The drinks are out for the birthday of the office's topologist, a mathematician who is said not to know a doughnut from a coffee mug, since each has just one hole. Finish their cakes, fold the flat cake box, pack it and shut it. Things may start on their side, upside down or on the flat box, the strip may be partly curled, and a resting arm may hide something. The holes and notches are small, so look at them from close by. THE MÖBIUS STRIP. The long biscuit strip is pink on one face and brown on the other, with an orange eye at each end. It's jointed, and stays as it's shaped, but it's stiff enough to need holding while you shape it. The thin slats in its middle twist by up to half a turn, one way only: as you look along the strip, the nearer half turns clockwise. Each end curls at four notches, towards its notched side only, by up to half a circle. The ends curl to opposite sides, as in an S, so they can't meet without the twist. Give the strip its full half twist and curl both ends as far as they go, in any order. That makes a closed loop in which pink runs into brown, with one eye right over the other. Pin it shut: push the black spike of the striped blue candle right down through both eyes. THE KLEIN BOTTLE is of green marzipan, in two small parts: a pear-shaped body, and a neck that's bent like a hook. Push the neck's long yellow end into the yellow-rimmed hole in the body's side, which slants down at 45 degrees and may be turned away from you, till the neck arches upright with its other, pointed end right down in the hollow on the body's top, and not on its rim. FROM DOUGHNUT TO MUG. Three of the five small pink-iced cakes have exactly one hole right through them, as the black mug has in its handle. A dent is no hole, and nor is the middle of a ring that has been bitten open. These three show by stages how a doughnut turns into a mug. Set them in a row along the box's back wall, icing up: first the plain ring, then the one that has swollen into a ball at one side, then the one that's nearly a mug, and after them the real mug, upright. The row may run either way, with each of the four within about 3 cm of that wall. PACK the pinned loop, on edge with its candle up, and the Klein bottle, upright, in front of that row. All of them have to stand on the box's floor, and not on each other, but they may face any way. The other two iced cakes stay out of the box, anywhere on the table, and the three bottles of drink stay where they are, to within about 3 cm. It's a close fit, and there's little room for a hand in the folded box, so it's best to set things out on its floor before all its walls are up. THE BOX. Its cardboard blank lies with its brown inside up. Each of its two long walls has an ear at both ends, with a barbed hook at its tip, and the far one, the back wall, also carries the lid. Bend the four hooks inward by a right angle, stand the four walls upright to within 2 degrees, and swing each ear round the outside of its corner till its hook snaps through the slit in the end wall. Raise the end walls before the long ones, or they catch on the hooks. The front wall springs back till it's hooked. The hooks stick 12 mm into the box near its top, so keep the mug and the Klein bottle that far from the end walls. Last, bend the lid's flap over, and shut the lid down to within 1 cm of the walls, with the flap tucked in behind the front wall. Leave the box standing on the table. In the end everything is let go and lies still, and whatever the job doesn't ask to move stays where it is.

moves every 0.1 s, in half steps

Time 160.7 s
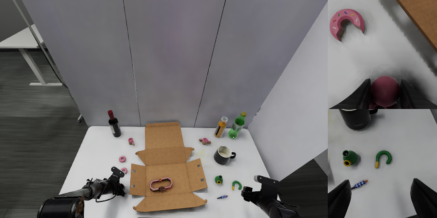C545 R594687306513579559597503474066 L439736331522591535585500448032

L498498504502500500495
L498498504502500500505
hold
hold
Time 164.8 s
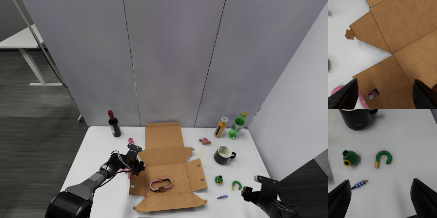C545 R594687306514579559597503474066 L461714353520591537589499454070

L459492516501546516524
L459500510499548514508
L460504506497550514500
L462510500497550510500
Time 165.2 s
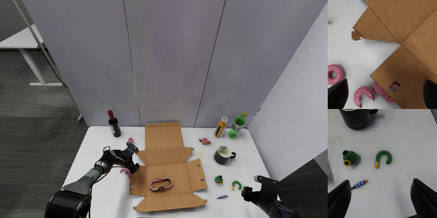C545 R594687306514579559597503474066 L454714353522593531573505432085

L464512498496550508500
L466516494496552504500
L467518490494552502500
L471522488496550500500
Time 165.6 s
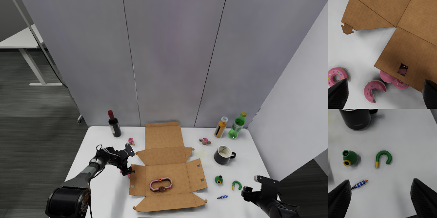C545 R594687306514579559597503474066 L448718352527594522551505414085

L473524485496550498500
L479530485496542496500
L483536485496536494500
L491542490498524494500
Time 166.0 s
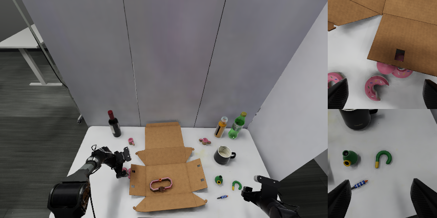C545 R594687306514579559597503474066 L444723350532594514530504405085

L496550492496514496500
L506548496498508498500
L512544499
L520524503
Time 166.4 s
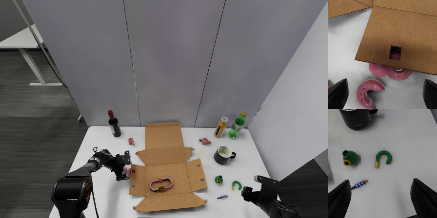C545 R594687306514579559597503474066 L445730349534593511525502403085

L526506503
L530486502
L530474500
L526464503
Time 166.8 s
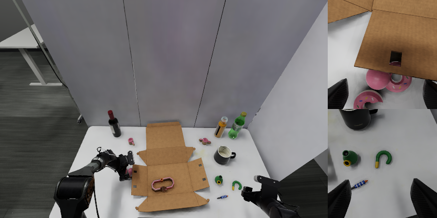C545 R594687306514579559597503474066 L449729349534593511526502403085

L522456503
L508462502
L494472500
L490482501
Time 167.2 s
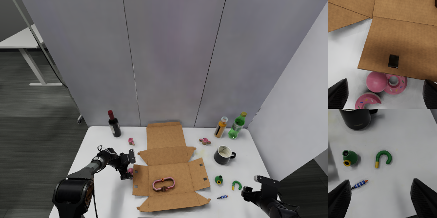C545 R594687306514579559597503474066 L451726348534593510525501403085

L486486501
L480488503
L478490501
L480492501
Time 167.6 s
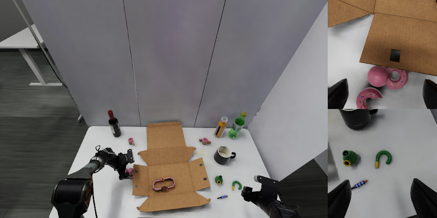C545 R594687306514579559597503474066 L449725348534593511526501403085

L486492499
L492492498
L496492498
L496492498
L496492496
L496492498
L496492498
L496492498
L496492498
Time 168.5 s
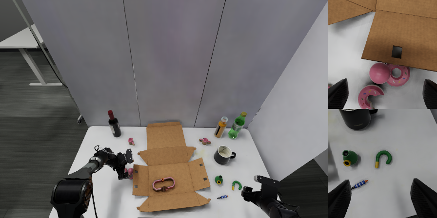C545 R594687306514579559597503474066 L448725349534593511526502403085

L496492498
L496494498
L498496500
hold
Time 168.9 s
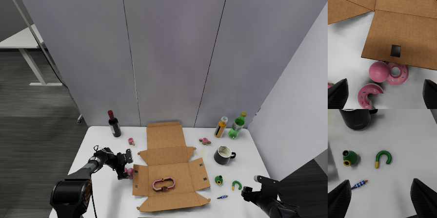C545 R594687306514579559597503474066 L448725348534593511526502403085

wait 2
L502508500500502498500
L504520498
L508534498498504496500
L512546495496504494500
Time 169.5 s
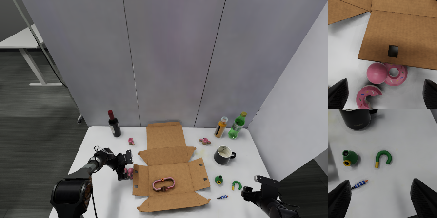C545 R594687306514579559597503474066 L448726348536593509522501402085

L514550497496502494500
L514546499
L512536499
L508532502
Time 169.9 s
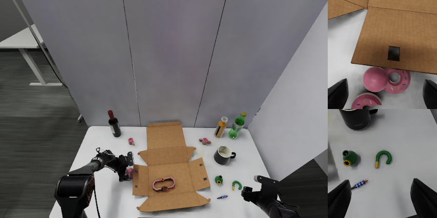C545 R594687306514579559597503474066 L449732348537592509522501402085

L510530499
L514530497
L512526497
L512526497
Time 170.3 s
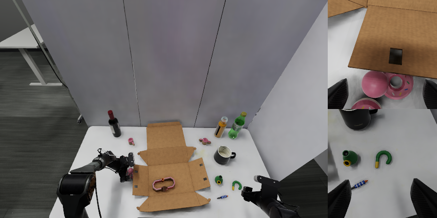C545 R594687306514579559597503474066 L450734348537592509522501402085

L512526499
L512524497
L510520497
L508516496
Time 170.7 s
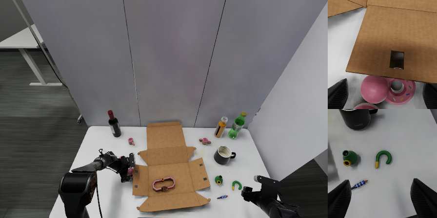C545 R594687306514579559597503474066 L451736349537592509522501402085

L506514496
L506514496
L506514496
L506514496
L506514496
L506512496
L504510496
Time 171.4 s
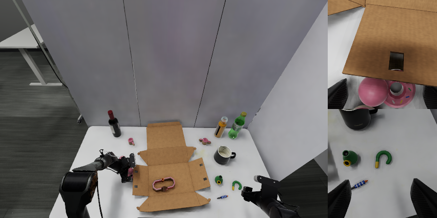C545 R594687306514579559597503474066 L451737348537592509522500402085

L502506498
L502504500
L502504498
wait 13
L500500500500502500495
L500500500500502500495
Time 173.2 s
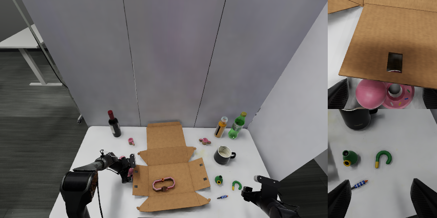C545 R594687306514579559597503474066 L451738348537592508522500403083

L500500502500502500490
L500498502500500500490
L500498502500500500490
L500498502500500500490
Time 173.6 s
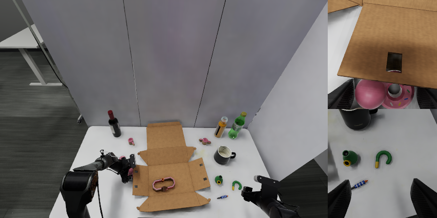C545 R594687306514579559597503474066 L451738348537592508522500402069

L500498502500500500490
L500498502500500500490
L500498502500502500490
L500498502500502500495
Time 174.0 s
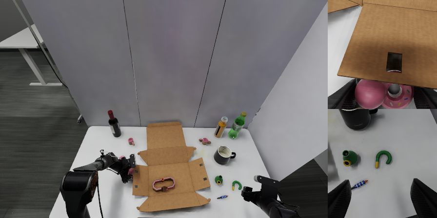C545 R594687306514579559597503474066 L451738348537592508522500402063

L500498502500502500495
L500498502500500500495
L500498502500500500505
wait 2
L496492502
L494486502
L490476501
L486468501
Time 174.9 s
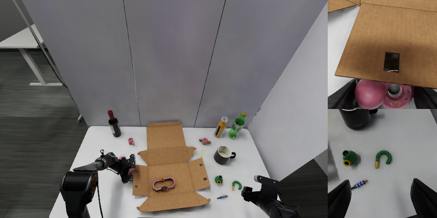C545 R594687306514579559597503474066 L451737347537592507521498402063

L480460503
L476454505
L472448504
L472444502
